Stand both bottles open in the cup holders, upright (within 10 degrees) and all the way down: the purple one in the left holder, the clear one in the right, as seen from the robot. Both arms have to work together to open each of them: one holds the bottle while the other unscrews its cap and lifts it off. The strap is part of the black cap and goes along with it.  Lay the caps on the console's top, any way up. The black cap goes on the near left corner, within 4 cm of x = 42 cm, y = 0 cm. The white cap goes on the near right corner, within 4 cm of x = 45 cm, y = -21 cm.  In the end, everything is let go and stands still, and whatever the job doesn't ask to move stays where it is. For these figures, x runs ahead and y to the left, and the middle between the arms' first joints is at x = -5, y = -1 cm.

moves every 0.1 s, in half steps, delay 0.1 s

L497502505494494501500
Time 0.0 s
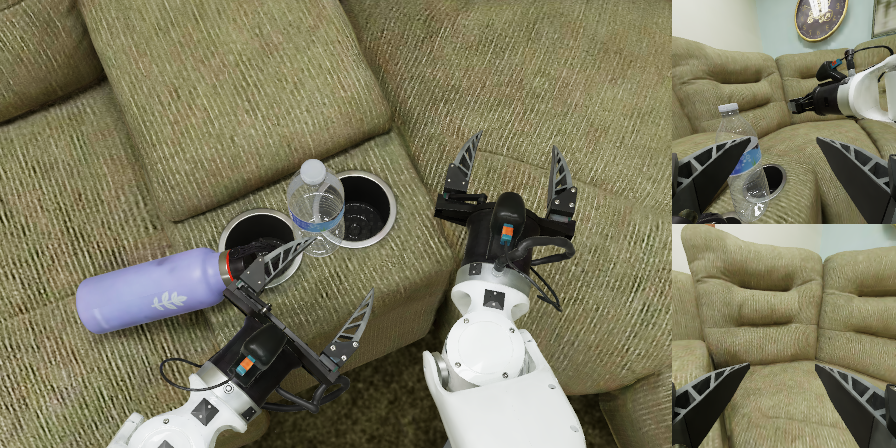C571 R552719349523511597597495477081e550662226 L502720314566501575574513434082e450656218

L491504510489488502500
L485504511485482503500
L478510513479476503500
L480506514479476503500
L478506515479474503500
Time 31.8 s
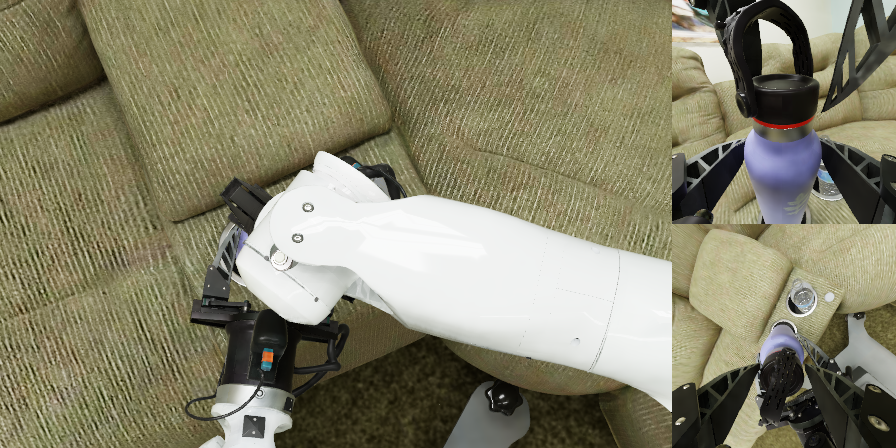C571 R487700313485594530576530443053e571629269 L485712321511505599597520488073e443660205

R498502500500500500460
R498500500500500500460
R500500500500500500460
R500502498504474493490
R500500498508450483490
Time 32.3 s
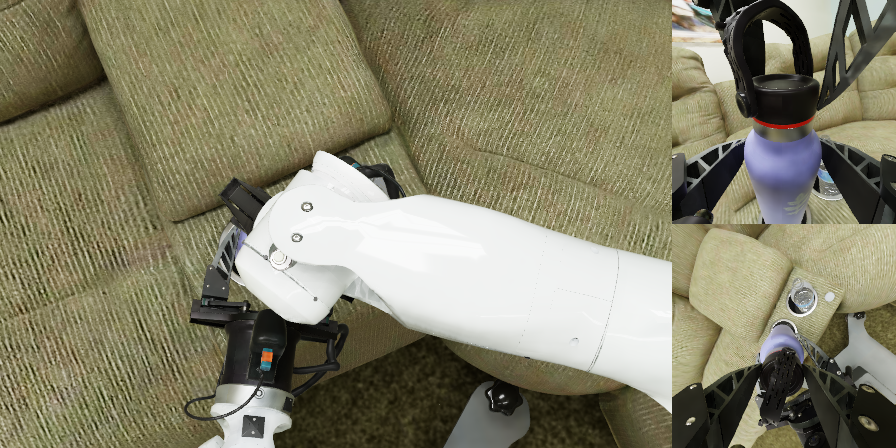C571 R487700313485594530579530446049e571629269 L484712321511505599597520489073e443660205

R502500500512430476490
R501498502513416472490
R501498502513412470490
R501496502515412471490
R501496504515412473490
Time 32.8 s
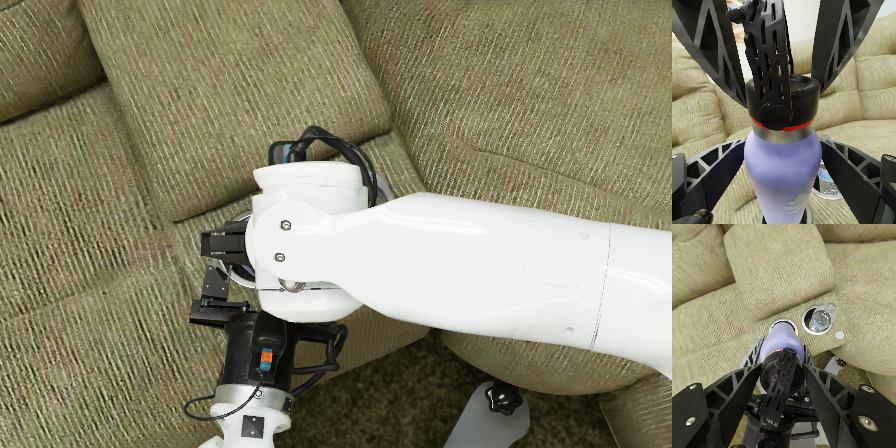C571 R486700312485594529598511516049e570622273 L484712321511506599597520488073e443660205

R501496504515412473490
R501496504514426477490e494480509
R501496504511440480490e494480509
R503484497507468489490
R506470493503492497490
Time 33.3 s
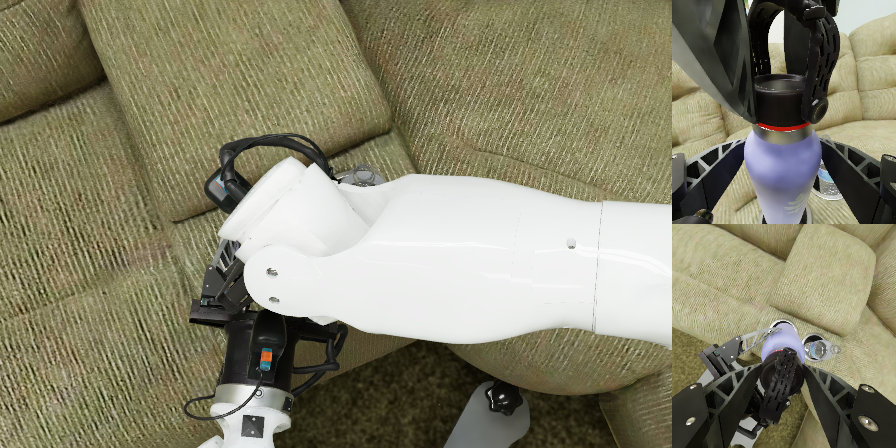C571 R487700312485594530567488573049e568615276 L485712321511505599597520488073e443660205

R504464491
R504462491e510462509
R505474497e506466508 L498504500
R504484509 L498504500
R502496507
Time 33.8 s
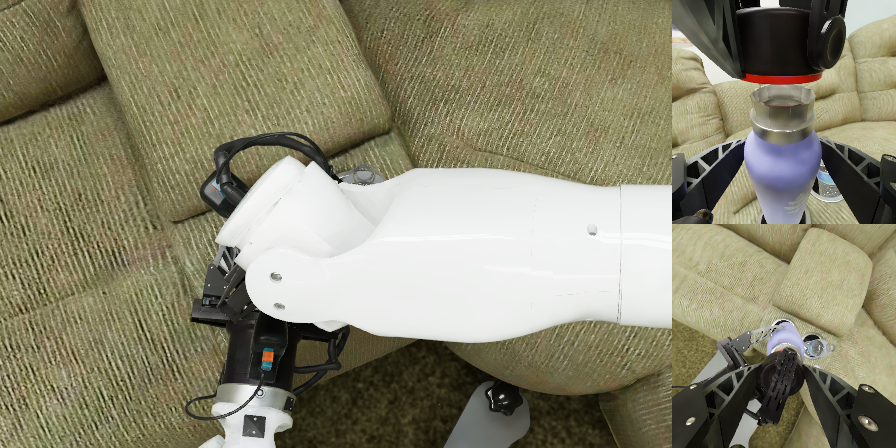C571 R487693310485594529565487575049e570609278 L485711321511505599597520488073e443660205

hold
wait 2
R524498504
R546498507
R565502512 L493504511493498496490
R573506512500504502490 L487506521485498492490
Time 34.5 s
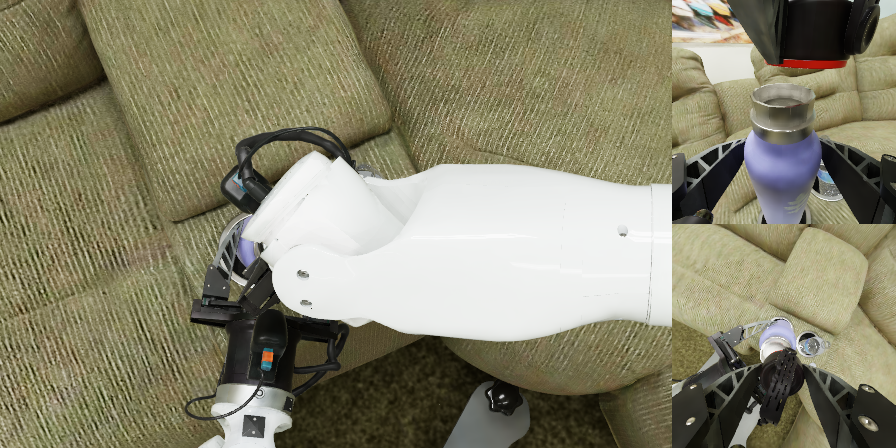C571 R494693311485594530565487575049e576608276 L485713322510508599597519488073e442660205

R553506509e542476490 L489496518491500494490
R544514507501508504490e531482491 L479500528485498492490
R539514508502508507490 L472512540474498488490
R542526504500510508490 L465502551473496485490
R537534501500512510490 L464502553473496485490
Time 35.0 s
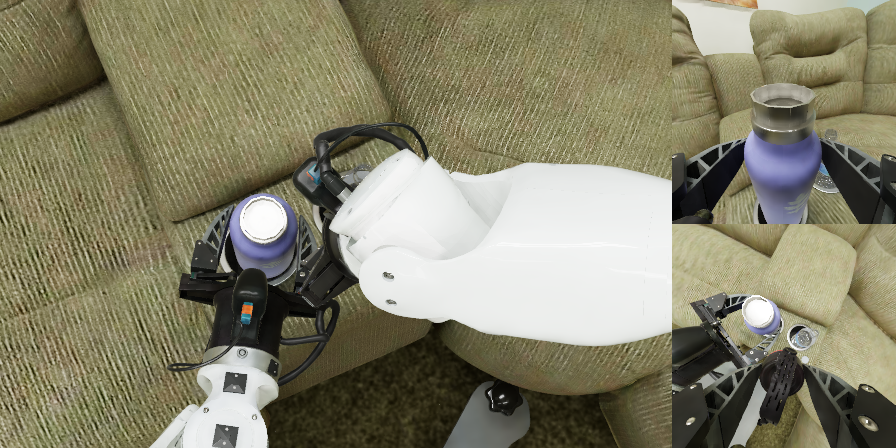C571 R505696313482593532569489571049e585605273 L481716329511525596599508487073e441659208

R533538498500512510490 L473516543478498488490
R534538496500512510490 L477530536483498492490
R532534495498512510490 L489554518487498495490
R532534497498512510490 L498562510492498498490
R521522499499508506490 L505544503
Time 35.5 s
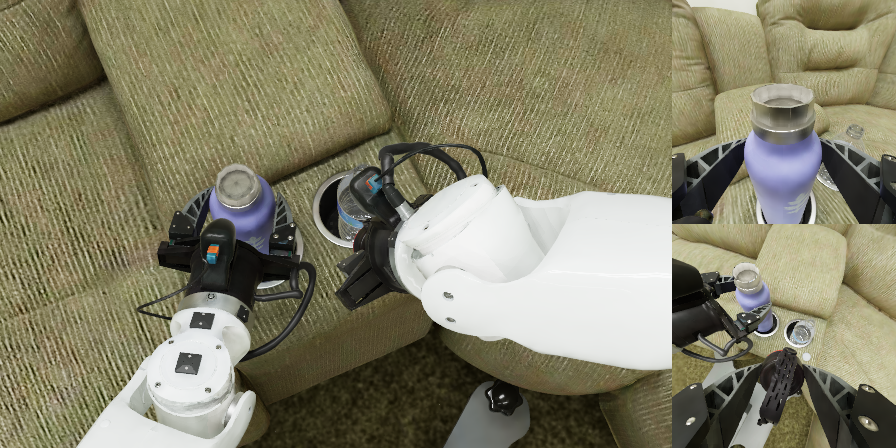C571 R512704314475591534577497564049e592608269 L475725336511540591599498488073e443656215

R519520496499506504490 L506542499492500500490
R515516499501506506490 L504556499489502502490
R513514497 L504554499489500502490
R507508498 L504544499489500502490
L506526499492500500490
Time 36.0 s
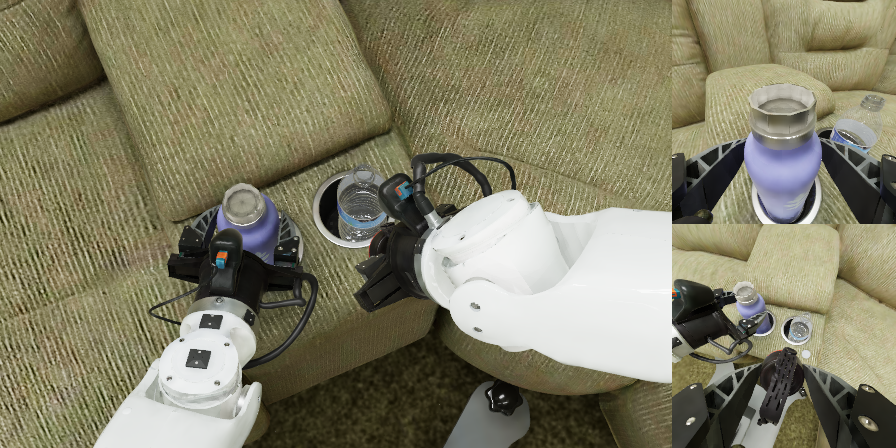C571 R515707314473590535580500560049e595610266 L476738336511547587599498488073e452654222

L502514500
L500506500498500500514
L500502500500500500509
L500500500500500500508
hold
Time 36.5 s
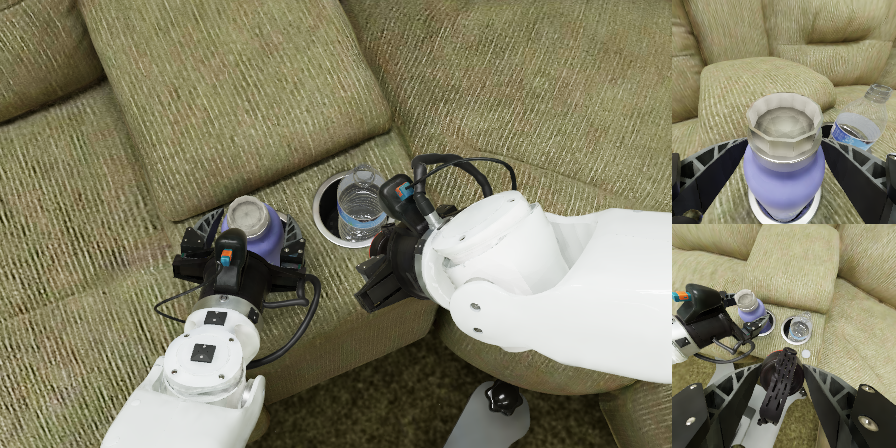C571 R515708314474590535580500560049e595610266 L476741336511550586599498488079e456652226

L499504498
L497504497
hold
L496490481
L492480459
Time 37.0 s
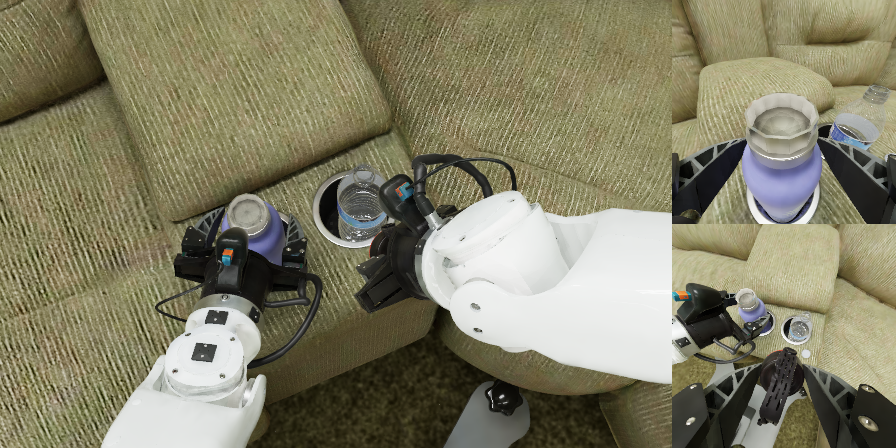C571 R515708314474590535580500560049e595610266 L477740336511550586599497488080e455653224

L478476439
L465476432
L467478442
L459478449
L453474449
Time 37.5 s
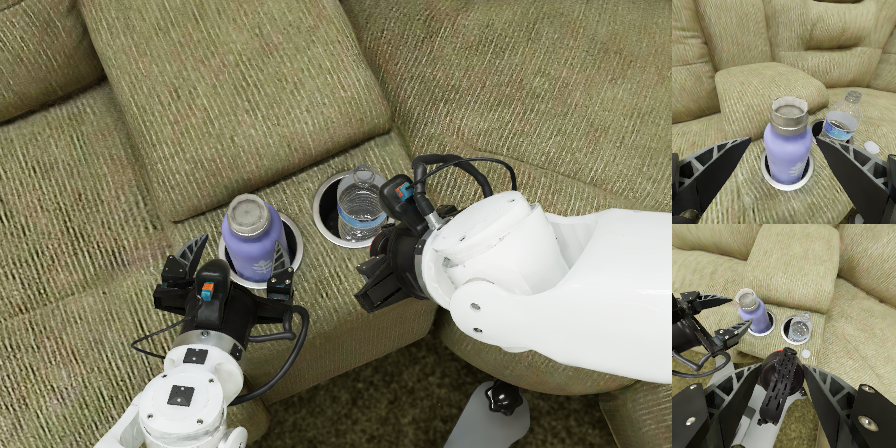C571 R515708314474590535580500560049e595610266 L473732324512549586599497488080e437658207

L448476452
L447474454
L447466456
L450466461
L454466468
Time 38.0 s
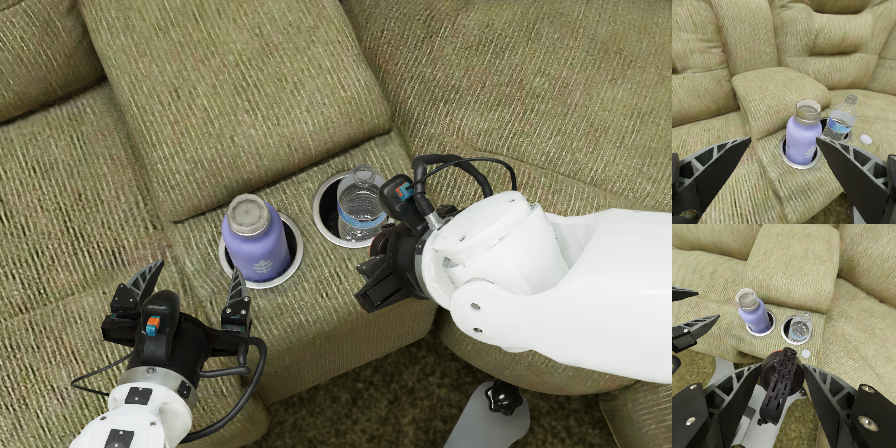C571 R515708314474590535580500560049e595610266 L462723314512549586599497488080e424655195

L463464474
L468466480
L476474482
L481484487
L486486490
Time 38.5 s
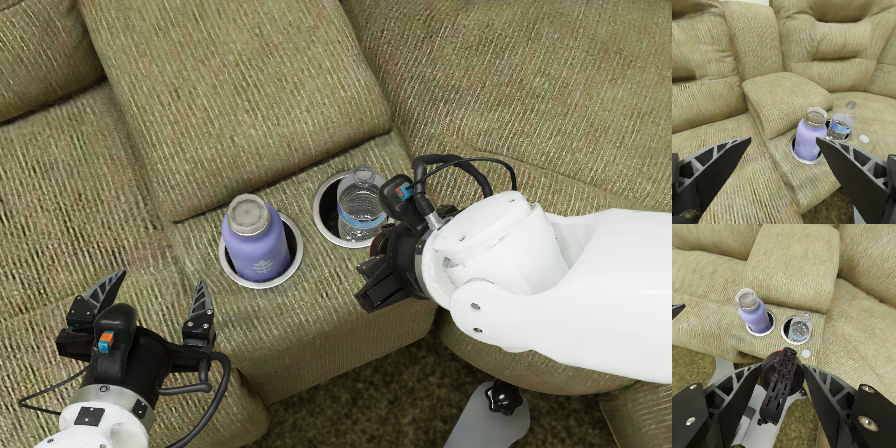C571 R515708314474590535580500560049e595610266 L454715309512549586599497488080e415650189

L487488493
L489488493
L489490493
L489490493
L489490493
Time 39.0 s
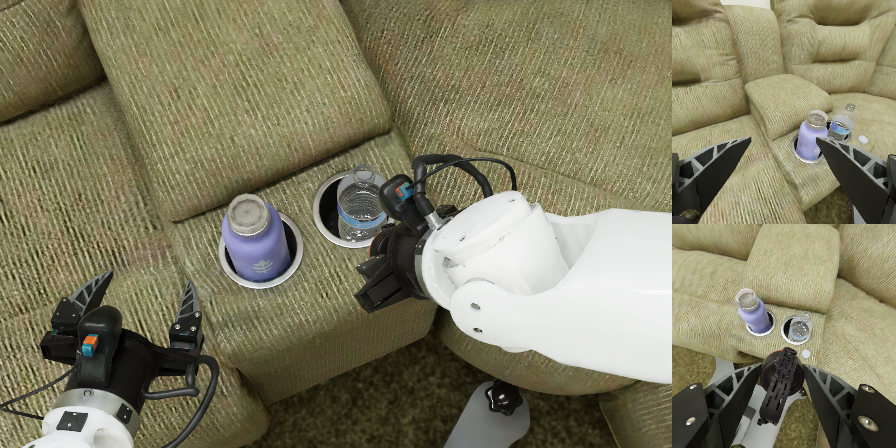C571 R515708314474590535580500560049e595610266 L452711308512550586599497488080e412648187

L491490494
L493494496
L497500497
hold
hold
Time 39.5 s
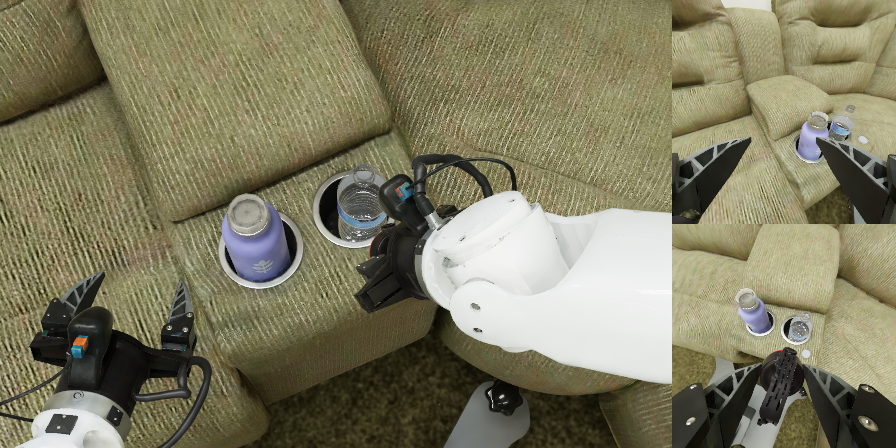C571 R515708314474590535580500560049e594611266 L451710307511550586599497488080e411647186

hold
R483516496
R463532491
R448546483
R443550480
R443552480
R443552480
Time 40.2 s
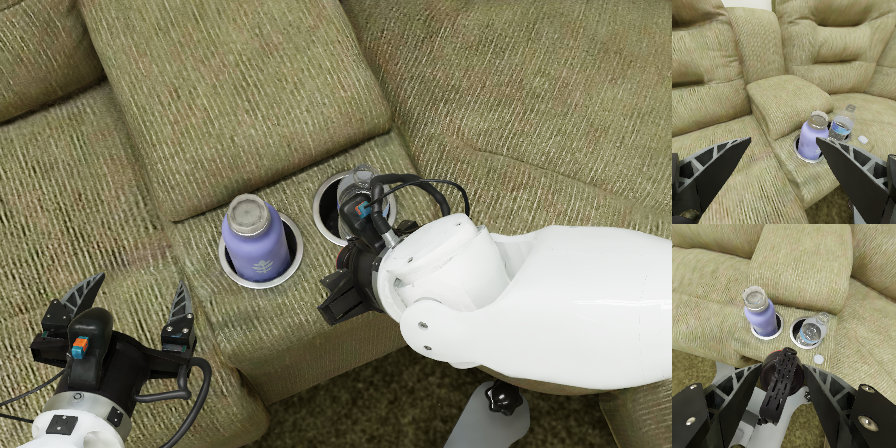C571 R505716312473589536580500559049e586616269 L451710307511550586599497488080e411647186

R443552480
R442552478
R463532485
R464534487
R459544492e453540491
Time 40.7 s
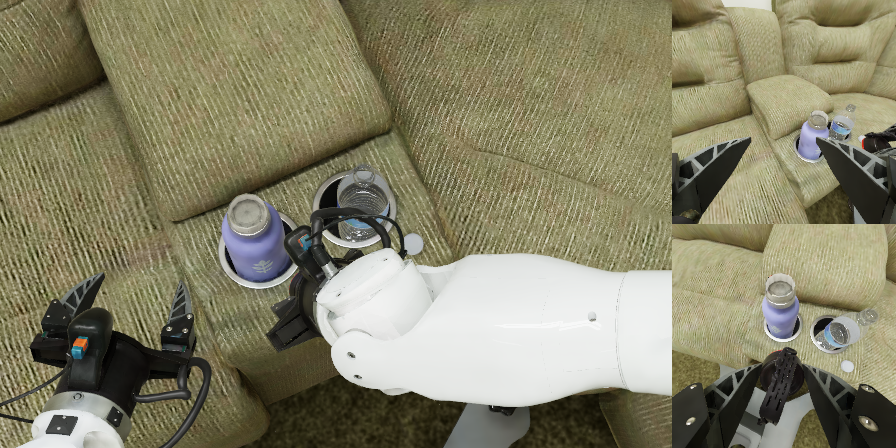C571 R494727309473590535580500560049e573625271 L451710307511550586599498488080e411647186

R447552483e442546486
R452560486
R455564497
R460564505
R464564506
